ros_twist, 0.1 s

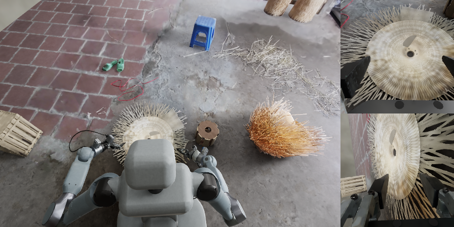R 360 -152 162, 51 68 -52, -22 -48 -85, 49. L 430 291 297, 59 -59 -56, -71 -71 0, 101. Camera -136 -48 1554, 52 -3 -85, -5 -100 1

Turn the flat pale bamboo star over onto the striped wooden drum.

right_twist: {linear: {x: 0.029, y: 0.048, z: -0.094}, angular: {x: 0.31, y: -0.02, z: -0.07}}
right_gripper: {position: 0.046}
left_twist: {linear: {x: 0.000, y: 0.000, z: 0.000}, angular: {x: 0.00, y: 0.00, z: 0.00}}
left_gripper: {position: 0.101}
